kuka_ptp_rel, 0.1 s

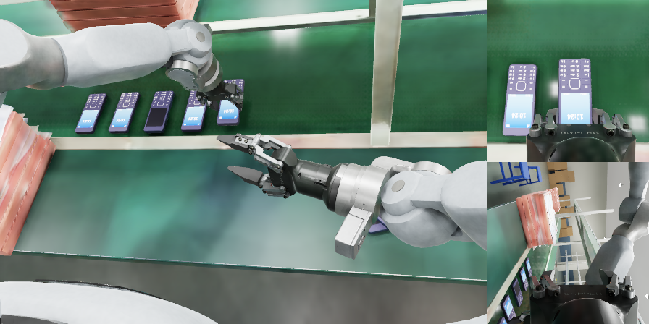R joints -148 -30 66 120 -25 7 41, 367 -5 294, 31 95 -1, 8 -1 100, 74. L joints 157 77 -75 -55 -159 29 -32, 671 106 36, 29 0 -96, 0 -100 0, 54. Camera -2 -214 863, 51 26 -82, 14 -97 -22

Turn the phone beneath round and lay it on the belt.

R: PTP_REL {A1 0.34, A2 -0.13, A3 -0.90, A4 -0.24, A5 2.80, A6 -0.04, A7 -0.66}
R: GRIP(74.6)
L: GRIP(42.2)
